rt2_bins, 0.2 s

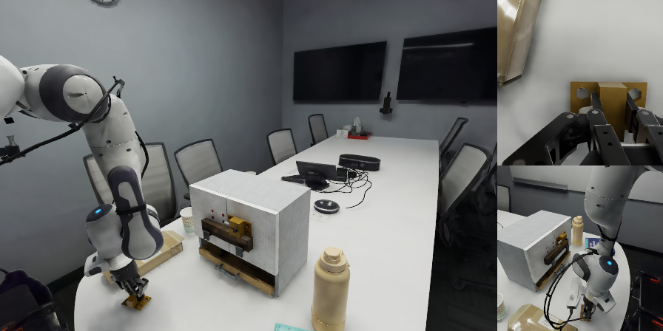R 405 75 22, 17 2 -99, 19 -98 1, 26. Camera 64 -586 664, 81 50 -30, 51 -86 -3

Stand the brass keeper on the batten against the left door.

0 131 126 144 127 128 127 255
